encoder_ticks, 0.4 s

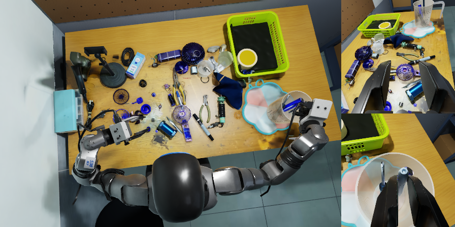R joints -2 -62 -60 4 11 66 47, 206 -492 207, 72 -35 -59, -33 -93 15, 11. L joints -34 69 34 -38 -68 67 -55, 203 90 293, 26 -91 -33, -96 -22 -15, 34. Camera 120 17 941, 16 -2 -99, -13 -99 0
2029,1347,1368,2098,2170,2799,2583,11,1657,2837,2440,1615,1269,2815,1426,34

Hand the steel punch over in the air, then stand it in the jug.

1966,1375,1445,2180,2182,2850,2502,0,1657,2837,2440,1615,1269,2815,1426,34
